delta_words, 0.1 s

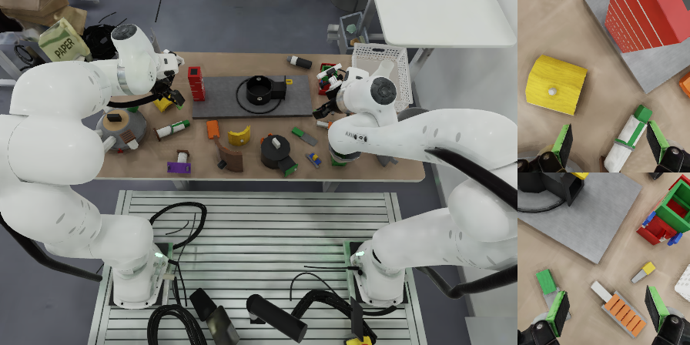R 251 889 680, -19 83 52, 80 -17 57, 82. L -302 930 712, 13 99 10, 87 -6 -50, 82. Camera 1009, 2 91 43, 100 -2 0

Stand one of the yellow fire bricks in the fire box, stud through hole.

L left 34 down 1 away 17 tipaway 3 cw 9 tipright 1
